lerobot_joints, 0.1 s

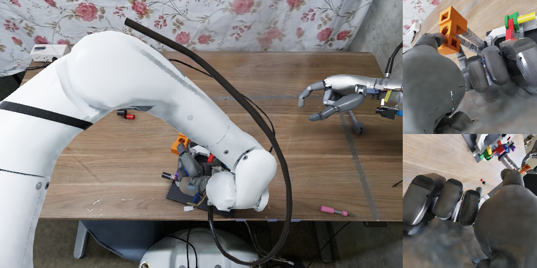R joints -40 -69 -13 -81 29 25 62, 493 -283 263, -32 66 -68, -95 -21 23, 44, tips -55 -127 240, -53 -181 241, -18 -133 140, 0 -134 138, 15 -145 126. L joints -58 -14 125 -106 32 -59 -58, 416 46 206, 98 18 -7, -5 -7 -100, 22, tips -60 148 218, -61 180 218, -27 150 121, -12 153 121, 8 162 108. Camera 32 1 866, 55 -1 -84, -1 -100 0
{"right_j1.pos": -40.4, "right_j2.pos": -69.3, "right_j3.pos": -13.1, "right_j4.pos": -81.4, "right_j5.pos": 29.4, "right_j6.pos": 24.9, "right_j7.pos": 61.9, "right_grip.pos": 46, "right_thumb_x.pos": -54.9, "right_thumb_y.pos": -126.9, "right_thumb_z.pos": 240.0, "right_index_x.pos": -53.4, "right_index_y.pos": -180.6, "right_index_z.pos": 240.8, "right_middle_x.pos": -18.1, "right_middle_y.pos": -133.4, "right_middle_z.pos": 139.5, "right_ring_x.pos": 0.3, "right_ring_y.pos": -133.8, "right_ring_z.pos": 137.7, "right_little_x.pos": 15.0, "right_little_y.pos": -144.5, "right_little_z.pos": 125.8, "left_j1.pos": -57.9, "left_j2.pos": -13.7, "left_j3.pos": 125.3, "left_j4.pos": -106.4, "left_j5.pos": 31.7, "left_j6.pos": -59.3, "left_j7.pos": -57.8, "left_grip.pos": 23, "left_thumb_x.pos": -60.5, "left_thumb_y.pos": 147.6, "left_thumb_z.pos": 217.6, "left_index_x.pos": -60.9, "left_index_y.pos": 179.6, "left_index_z.pos": 218.2, "left_middle_x.pos": -27.4, "left_middle_y.pos": 149.7, "left_middle_z.pos": 120.9, "left_ring_x.pos": -11.7, "left_ring_y.pos": 152.8, "left_ring_z.pos": 120.8, "left_little_x.pos": 7.7, "left_little_y.pos": 162.3, "left_little_z.pos": 108.2}

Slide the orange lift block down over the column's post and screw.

{"right_j1.pos": -40.4, "right_j2.pos": -69.3, "right_j3.pos": -13.1, "right_j4.pos": -81.4, "right_j5.pos": 29.4, "right_j6.pos": 24.9, "right_j7.pos": 61.9, "right_grip.pos": 48, "right_thumb_x.pos": -54.9, "right_thumb_y.pos": -127.1, "right_thumb_z.pos": 240.0, "right_index_x.pos": -53.1, "right_index_y.pos": -180.0, "right_index_z.pos": 240.7, "right_middle_x.pos": -18.1, "right_middle_y.pos": -133.5, "right_middle_z.pos": 139.5, "right_ring_x.pos": 0.3, "right_ring_y.pos": -133.8, "right_ring_z.pos": 137.7, "right_little_x.pos": 14.9, "right_little_y.pos": -144.7, "right_little_z.pos": 125.8, "left_j1.pos": -57.6, "left_j2.pos": -13.8, "left_j3.pos": 125.4, "left_j4.pos": -106.3, "left_j5.pos": 31.9, "left_j6.pos": -59.2, "left_j7.pos": -57.7, "left_grip.pos": 0, "left_thumb_x.pos": -60.5, "left_thumb_y.pos": 147.6, "left_thumb_z.pos": 217.7, "left_index_x.pos": -60.9, "left_index_y.pos": 179.5, "left_index_z.pos": 218.1, "left_middle_x.pos": -27.4, "left_middle_y.pos": 149.8, "left_middle_z.pos": 120.8, "left_ring_x.pos": -11.7, "left_ring_y.pos": 152.7, "left_ring_z.pos": 120.9, "left_little_x.pos": 7.7, "left_little_y.pos": 162.3, "left_little_z.pos": 108.2}
